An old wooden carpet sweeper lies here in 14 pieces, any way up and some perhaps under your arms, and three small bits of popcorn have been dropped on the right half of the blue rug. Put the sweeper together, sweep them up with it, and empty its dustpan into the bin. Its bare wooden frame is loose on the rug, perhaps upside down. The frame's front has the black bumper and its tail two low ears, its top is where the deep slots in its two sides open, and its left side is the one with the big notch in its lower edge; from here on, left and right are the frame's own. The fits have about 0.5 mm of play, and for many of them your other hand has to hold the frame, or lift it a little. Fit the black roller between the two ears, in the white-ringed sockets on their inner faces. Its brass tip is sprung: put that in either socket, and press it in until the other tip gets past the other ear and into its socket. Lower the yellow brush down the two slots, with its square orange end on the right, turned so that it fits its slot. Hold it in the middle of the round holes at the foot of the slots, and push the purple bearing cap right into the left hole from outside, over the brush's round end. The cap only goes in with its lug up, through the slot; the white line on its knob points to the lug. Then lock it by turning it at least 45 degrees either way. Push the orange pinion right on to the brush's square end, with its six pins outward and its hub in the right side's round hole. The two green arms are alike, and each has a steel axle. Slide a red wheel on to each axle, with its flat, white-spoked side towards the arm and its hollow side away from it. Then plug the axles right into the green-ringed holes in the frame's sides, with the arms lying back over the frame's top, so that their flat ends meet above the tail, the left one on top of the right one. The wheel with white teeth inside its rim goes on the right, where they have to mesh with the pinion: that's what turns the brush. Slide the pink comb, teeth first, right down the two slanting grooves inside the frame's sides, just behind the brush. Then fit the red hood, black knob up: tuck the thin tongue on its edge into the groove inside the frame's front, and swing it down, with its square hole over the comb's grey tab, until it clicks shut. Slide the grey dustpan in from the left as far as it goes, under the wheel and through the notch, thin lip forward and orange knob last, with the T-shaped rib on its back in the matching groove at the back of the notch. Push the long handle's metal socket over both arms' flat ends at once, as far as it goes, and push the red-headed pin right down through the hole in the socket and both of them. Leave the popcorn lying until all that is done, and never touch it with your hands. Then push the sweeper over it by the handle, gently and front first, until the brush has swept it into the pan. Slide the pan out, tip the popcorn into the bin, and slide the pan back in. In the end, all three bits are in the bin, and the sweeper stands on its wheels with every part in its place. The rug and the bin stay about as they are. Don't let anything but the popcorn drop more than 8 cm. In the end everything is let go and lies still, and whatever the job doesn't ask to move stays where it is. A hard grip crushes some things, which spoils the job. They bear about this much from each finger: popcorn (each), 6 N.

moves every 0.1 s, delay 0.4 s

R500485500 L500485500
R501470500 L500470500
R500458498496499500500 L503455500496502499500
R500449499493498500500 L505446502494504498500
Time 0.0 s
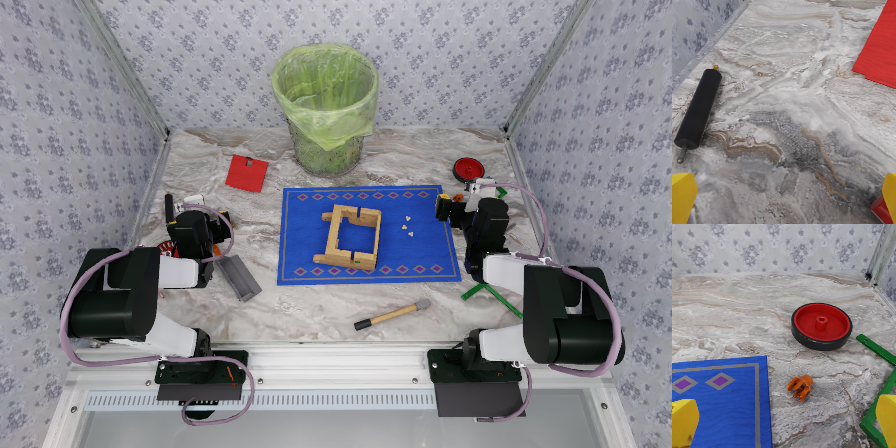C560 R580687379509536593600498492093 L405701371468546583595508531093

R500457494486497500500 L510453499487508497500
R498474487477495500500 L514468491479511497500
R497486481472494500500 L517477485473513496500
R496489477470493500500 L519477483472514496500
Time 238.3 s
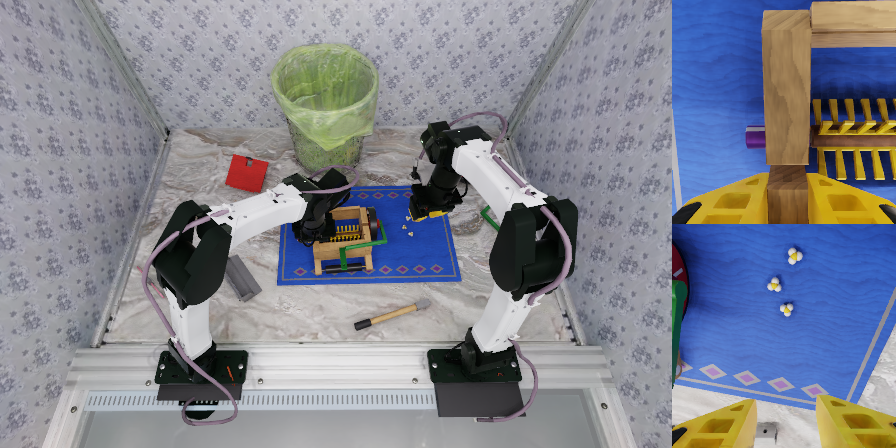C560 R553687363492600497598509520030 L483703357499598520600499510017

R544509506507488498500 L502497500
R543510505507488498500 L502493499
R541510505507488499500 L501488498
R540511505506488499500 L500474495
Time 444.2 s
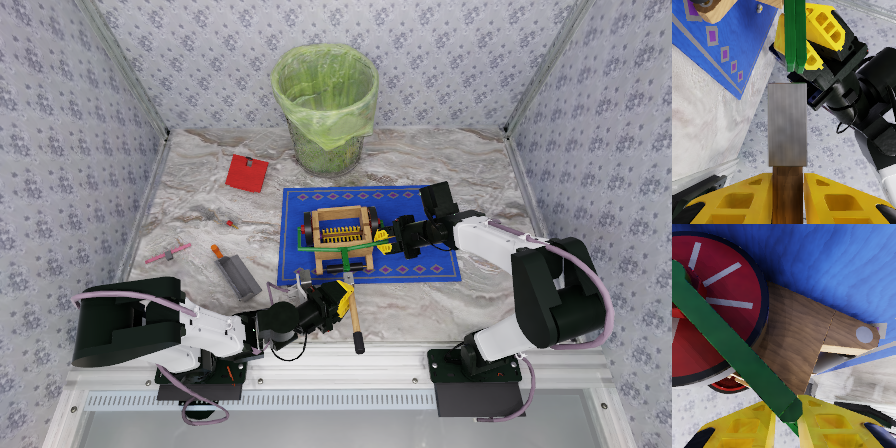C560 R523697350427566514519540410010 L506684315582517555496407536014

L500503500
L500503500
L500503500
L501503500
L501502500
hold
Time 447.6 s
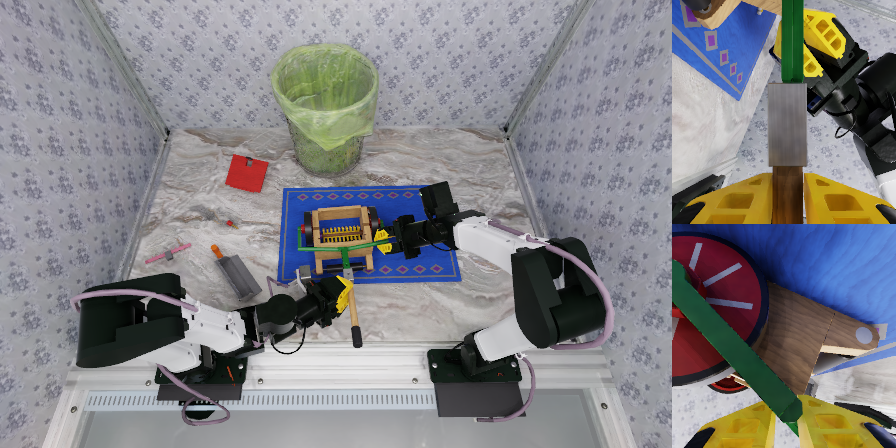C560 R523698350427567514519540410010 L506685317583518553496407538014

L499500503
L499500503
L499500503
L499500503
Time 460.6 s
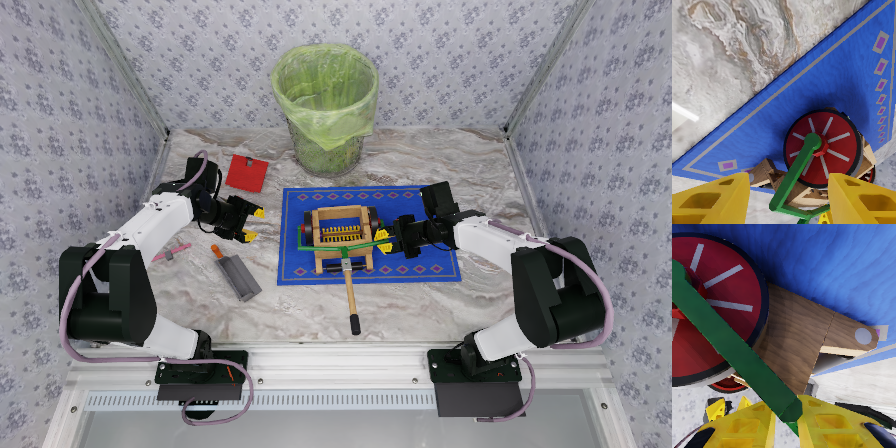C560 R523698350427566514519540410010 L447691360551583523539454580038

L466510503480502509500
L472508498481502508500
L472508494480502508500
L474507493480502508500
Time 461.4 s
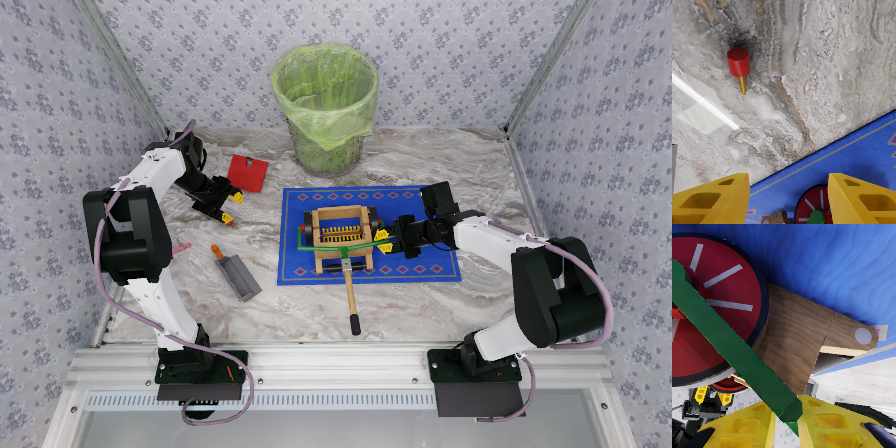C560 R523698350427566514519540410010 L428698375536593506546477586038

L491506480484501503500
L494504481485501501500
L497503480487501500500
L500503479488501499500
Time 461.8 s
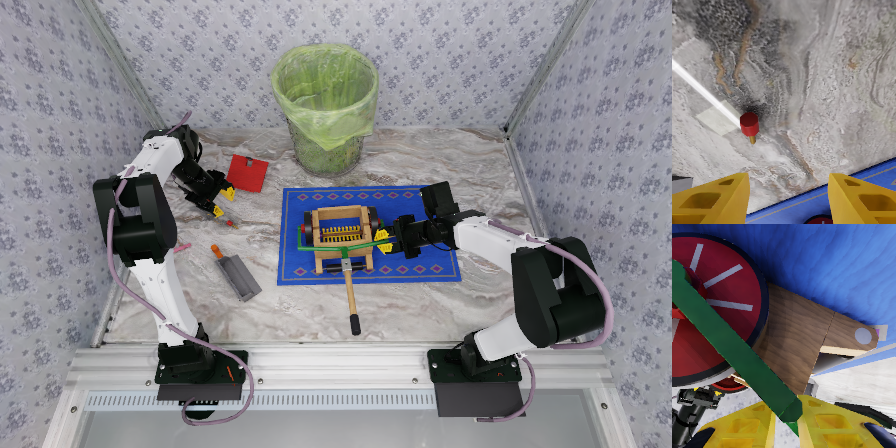C560 R523698350427566514519540410010 L421702380530596498547487587038

L503504478489501499500
L505506478489501499500
L506508478489501499500
L505508479489501499500
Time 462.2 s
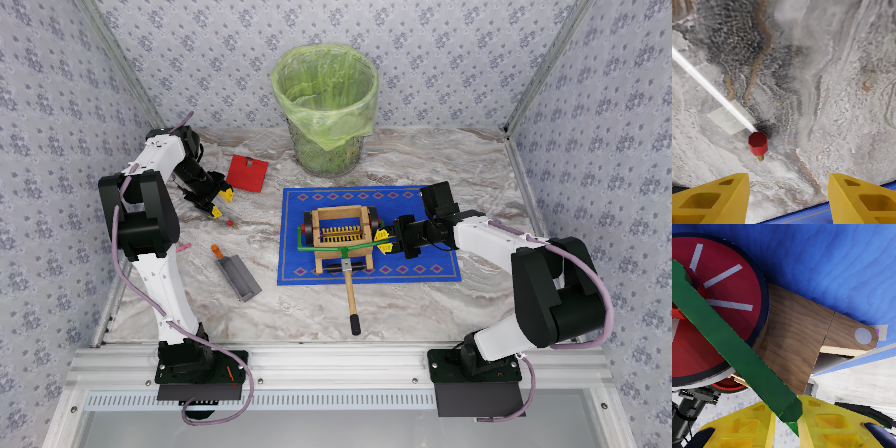C560 R523698350427566514519540410010 L419705380527596494548492587038

L504505482490500499500
L504504483491500499500
L504504483491500499500
L504504483491500499500
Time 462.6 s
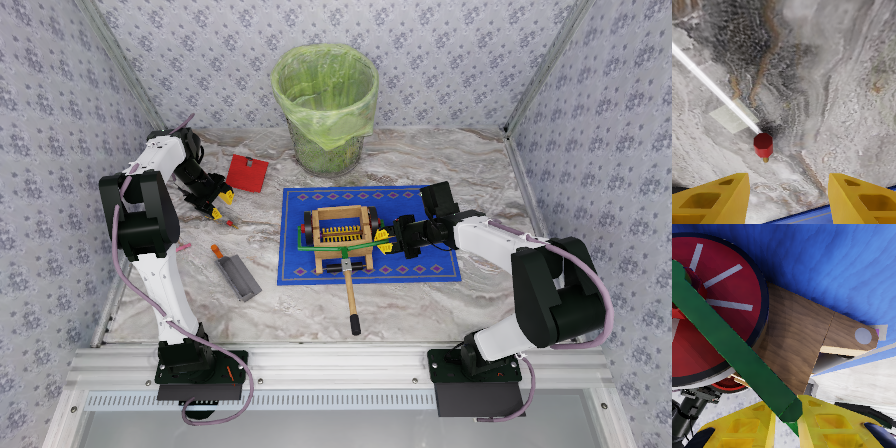C560 R523698350427566514519540410010 L419706379527596492548493587038

L504503482491500499500
L504503482491500499500
L504502483491500499500
L503500486492500499500
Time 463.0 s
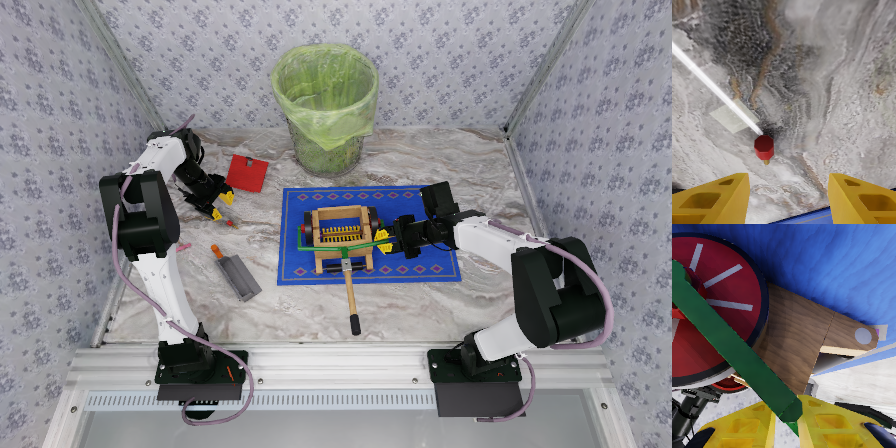C560 R523698350427566514519540410010 L419706379527596492548493587038

L503499489494500499500
L502497494497500500500
L501496498
L501497500
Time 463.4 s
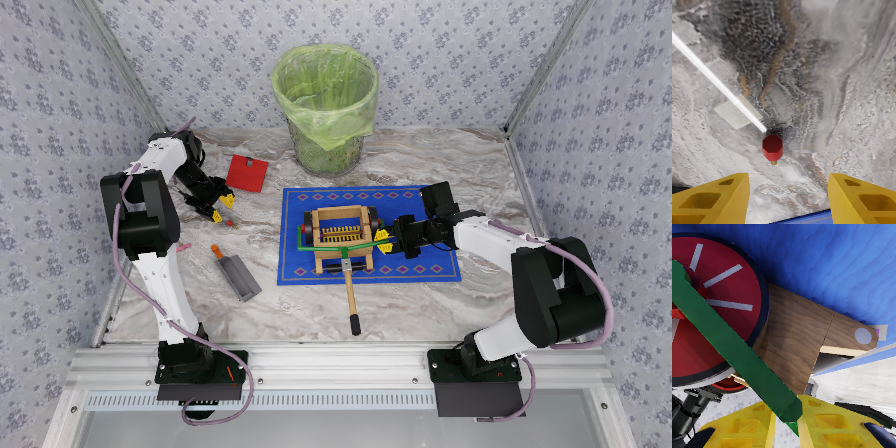C560 R523698350427566514519540410010 L419708377527595488548497588038

L500497502
L500497502
L500497502
L500497502
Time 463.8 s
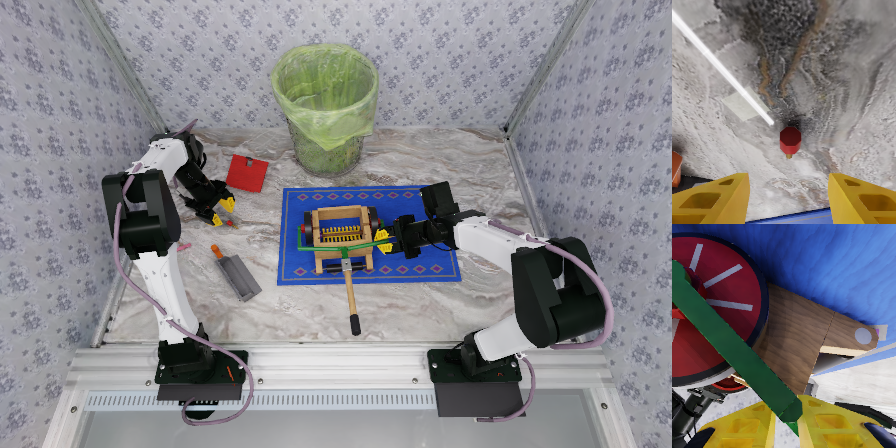C560 R523698350427566514519540410010 L420708374528595484548501588038

L500497502
L500497502
L500497502
L500497502
L500497502
L501505501501501500500
L501511501501502499500
L502515501
L501515501
L502517501
L502517502
L502519502
L502519503
L502518503
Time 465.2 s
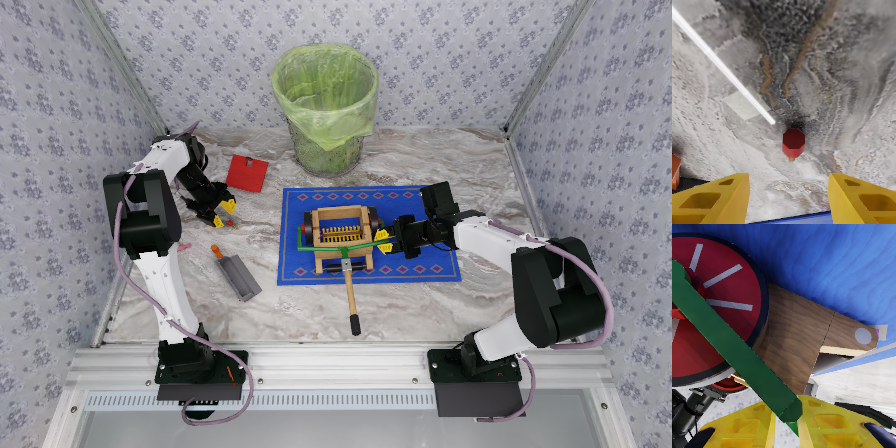C560 R523698350427566514519540410010 L420709374528595483548502588038

L502518502
L502518502
L501517501500502499491
L501515501500502499491
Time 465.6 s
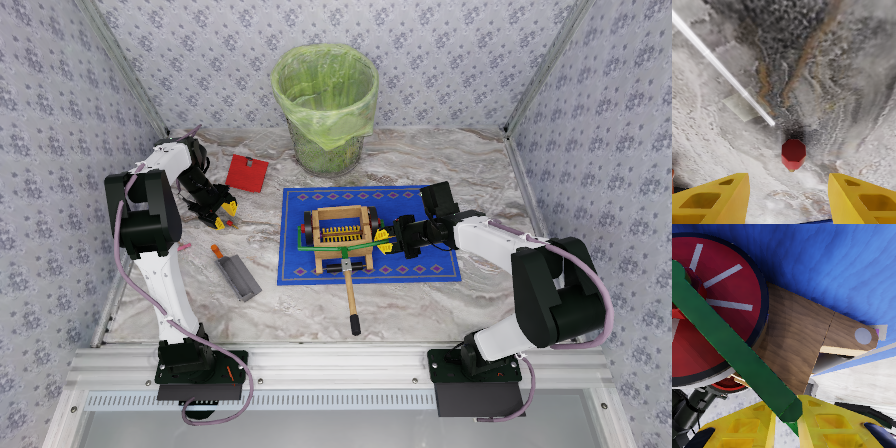C560 R523698350427566514519540410010 L420711374528595484549501587038

L501515501499502499495
L501515500
L501515500
L501513500
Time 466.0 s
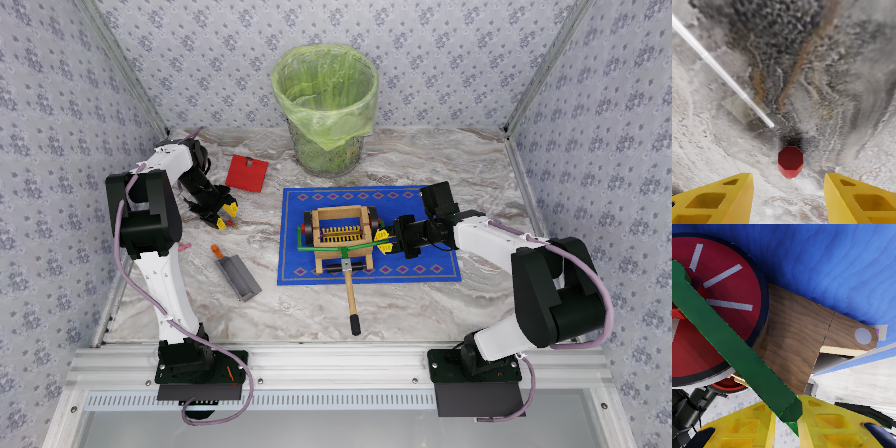C560 R523698350427566514519540410010 L421712374527595484549500587032

L501508500500501499493
L501504500500501499493
hold
hold
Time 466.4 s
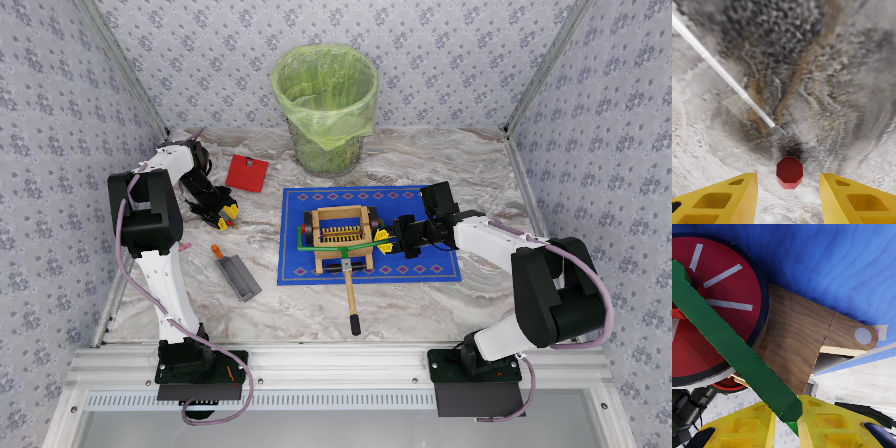C560 R523698350427566514519540410010 L421714374527595483549501587030

hold
hold
L500499500500500500477
L500499500500500500477
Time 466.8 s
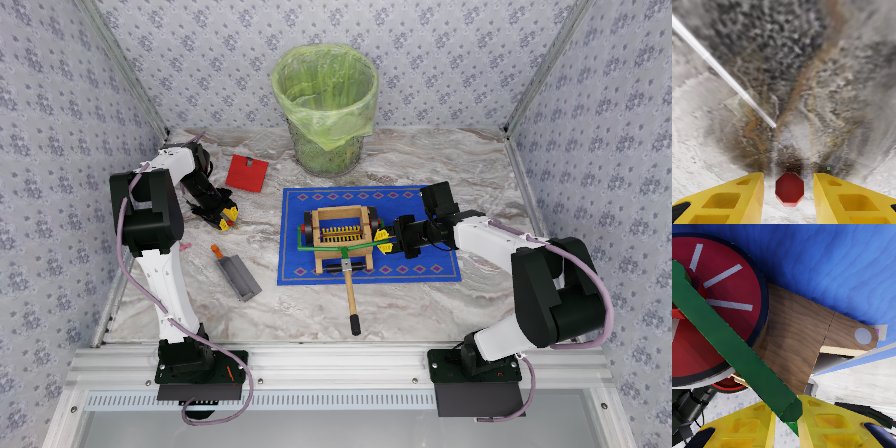C560 R523698350427566514519540410010 L421716374528595483550501586023

L500499500500500500490
L500499500500500500490
L500499500500500500490
hold
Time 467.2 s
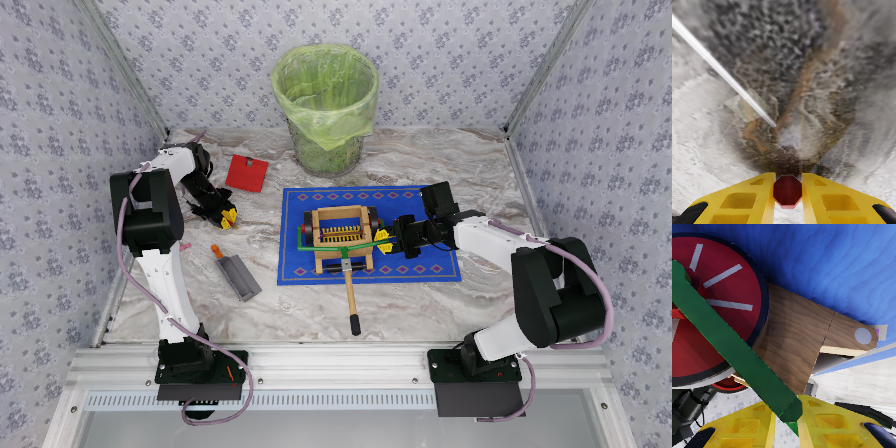C560 R523698350427566514519540410010 L421716374528595483550501586012

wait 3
L500485499
L501471498
L511459494504505501490
L522449489509509501490
L534443483515514502490
L539441479518517503490
L539448481521518503490
L537455486523518504490
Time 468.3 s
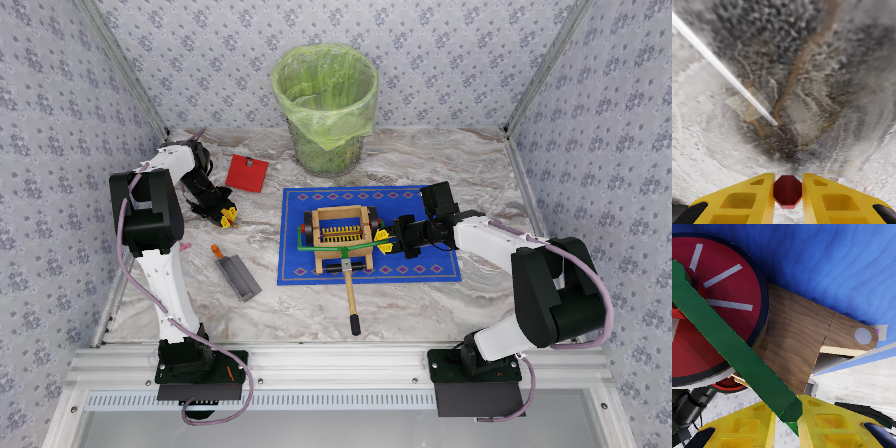C560 R523698350427566514519540410010 L422713374527595483552500585012

L536461488523517504490
L536462491524517504490
L534464493525516503490
L532465494525515503490
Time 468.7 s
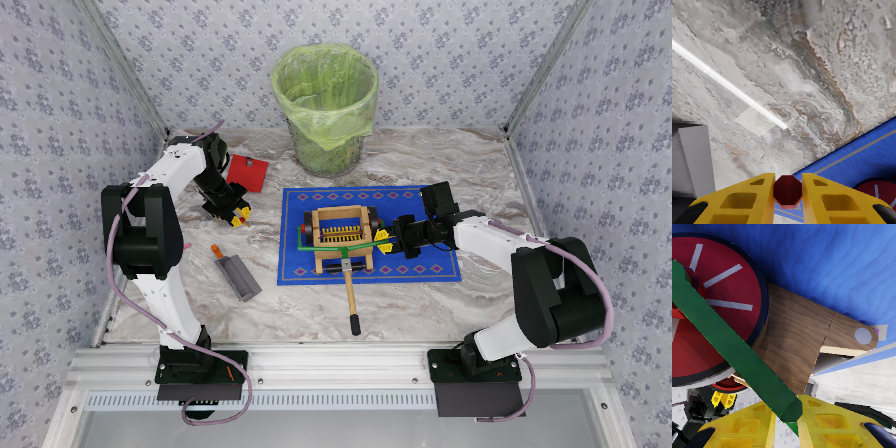C560 R523698350427566514519540410010 L436698366524597491567490573012

L522471499521511502490
L523473500521511502490
L525474499522512502490
L522476499520510502490
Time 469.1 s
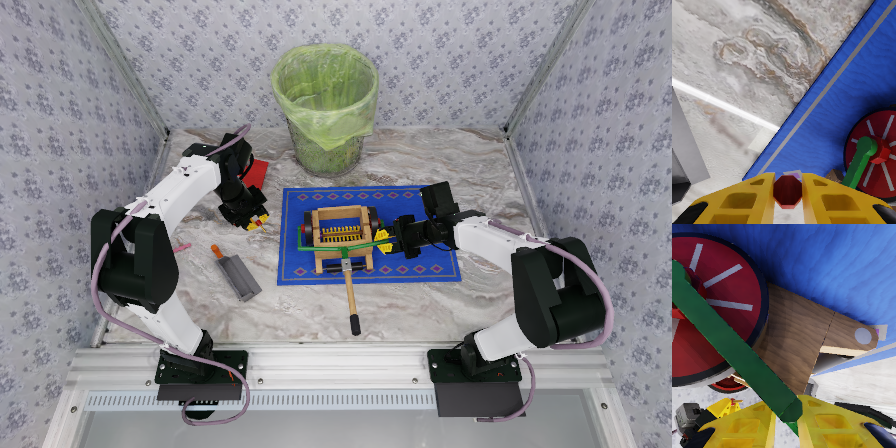C560 R523698350427566514519540410010 L450689359521598503581481556012

L526473499522511501490
L528472500524511500490
L523476501521509500490
L527474500522510499490
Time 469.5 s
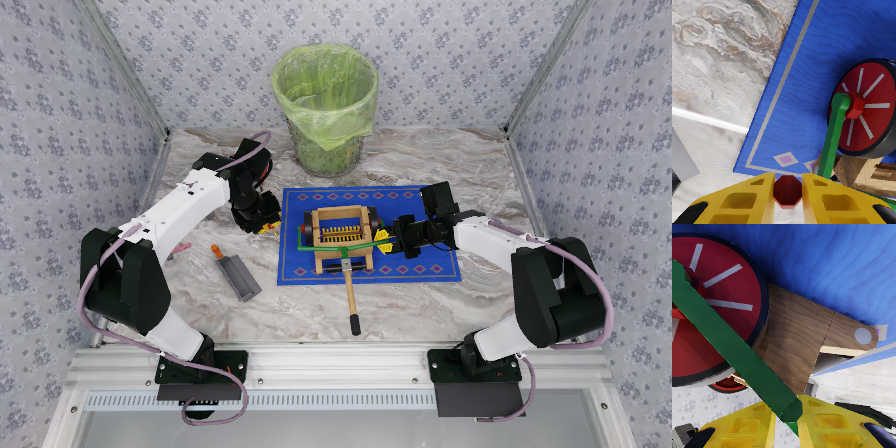C560 R523698350427566514519540410010 L459685354520597512589477540012

L529474502524511499490
L524477502521509499490
L528475501523510498490
L530474502524511498490
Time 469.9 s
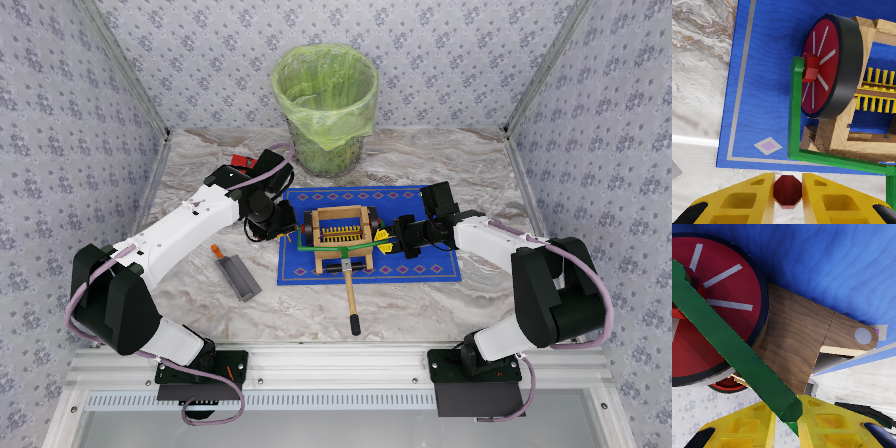C560 R523698350427566514519540410010 L468681350520596522594475524012

L525476503522509497490
L530475502523510496490
L532474503525510496490
L527475504522508495490
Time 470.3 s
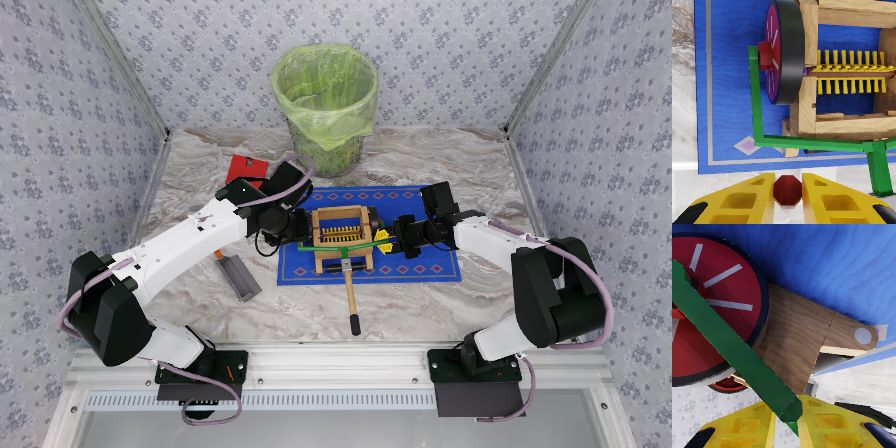C560 R523698350427566514519540410010 L477680346521593530597476507012

L532474502523510494490
L532474503524510494490
L527474504522508494490
L530474503521509493490
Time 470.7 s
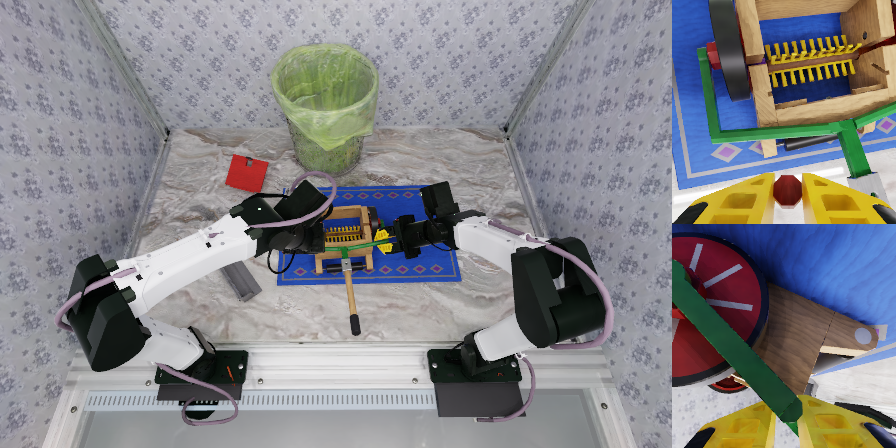C560 R523698350427566514519540410010 L486679341524589538597478489012

L527475506520507493490
L526477505519506493490
L522482505516504493490
L516488506513502493490
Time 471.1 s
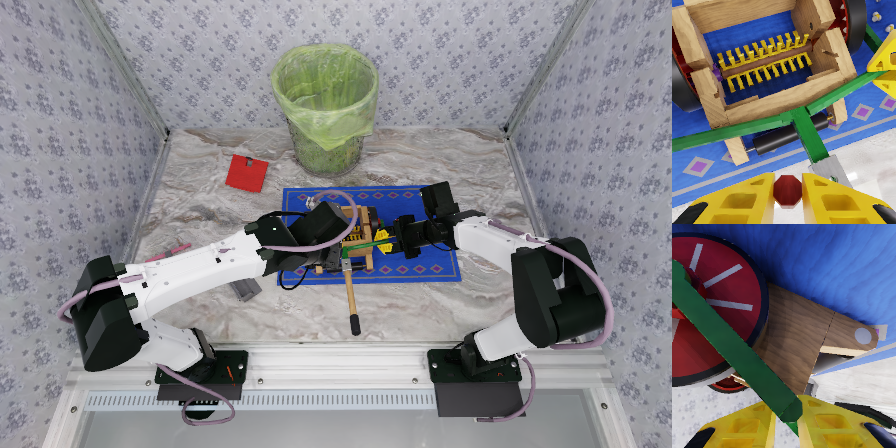C560 R523698350427566514519540410010 L495679338529584545594482472012

L511489509511499493490
L509491509509498493490
L509491509508498493490
L508492508508498493490
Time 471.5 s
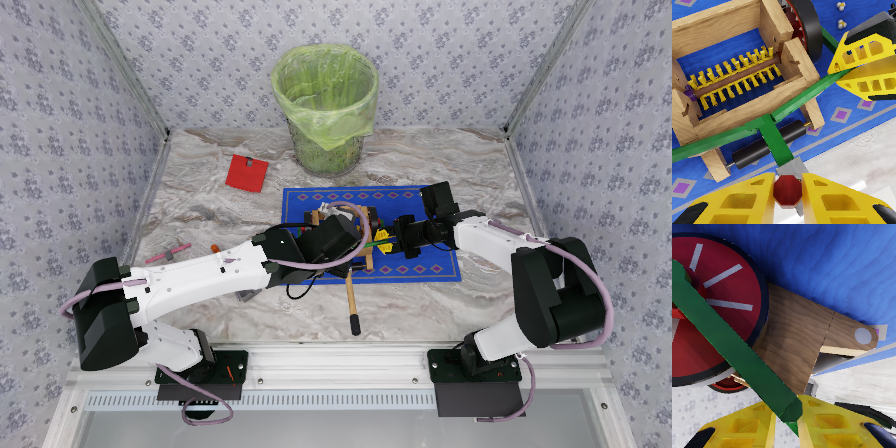C560 R523698350427566514519540410010 L501678335534579551591485462012

L508494507507498493490
L508494507507498493490
L508494507507497493490
L508492507507497493490
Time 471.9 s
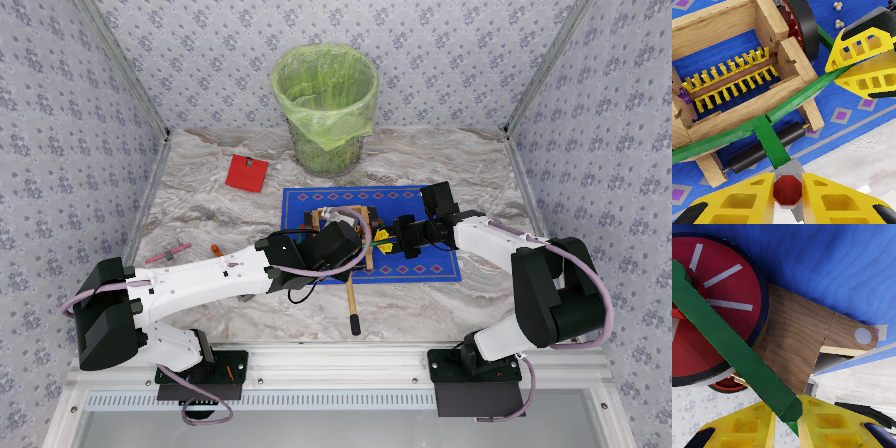C560 R523698350427566514519540410010 L501680335535578552591486460012

L507492507506497494490
L506492507504498494490
L505492506504498494490
L505491506504498494490
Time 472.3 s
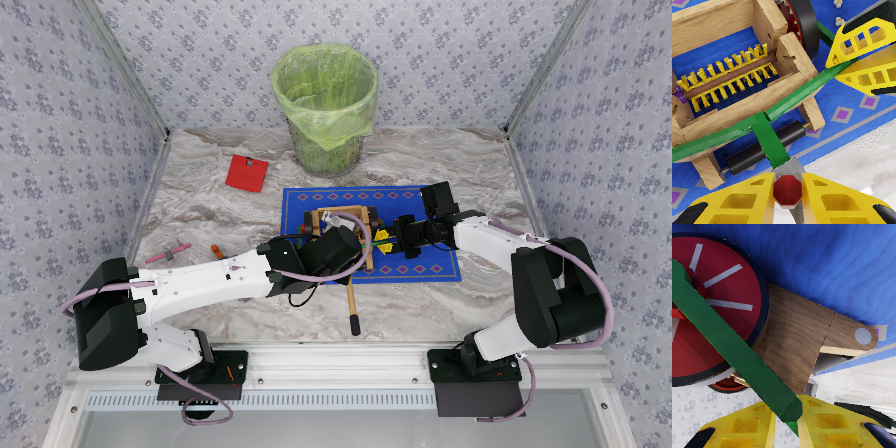C560 R523698350427566514519540410010 L502682334535577554591486460012

L505492506504498494490
L504492505503498495490
L504491505503498496490
L503492504502498496490
